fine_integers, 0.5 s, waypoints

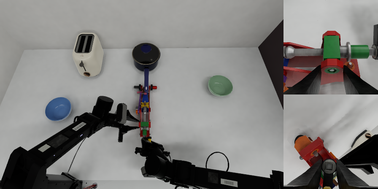R 186 -9 92, 70 44 -56, 3 77 64, 20. L 256 26 92, -3 -88 -47, -100 3 0, 26. Camera 56 -1 805, 44 1 -90, 0 -100 -1
18601,-853,9158,3654,22507,8075,1979,25607,2562,9178,15372,-15776,9163,2581

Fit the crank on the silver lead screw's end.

20046,-851,9253,3557,22424,8235,0,25405,2475,9120,15347,-15841,9127,0
